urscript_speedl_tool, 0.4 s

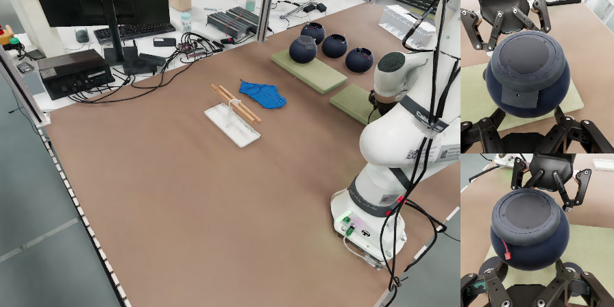R 767 685 896, -38 81 -44, -76 -1 65, 88. L 685 686 828, 50 82 28, 49 0 -87, 88. Camera 764, 7 76 65, 100 -9 0

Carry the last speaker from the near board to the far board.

speedl(in_tool([0.009, 0.001, -0.010, 0.00, 0.00, 0.00]), a=5) # right
rq_move(1) # right
speedl(in_tool([0.005, -0.001, -0.010, 0.00, 0.00, 0.00]), a=5) # left
rq_move(0) # left
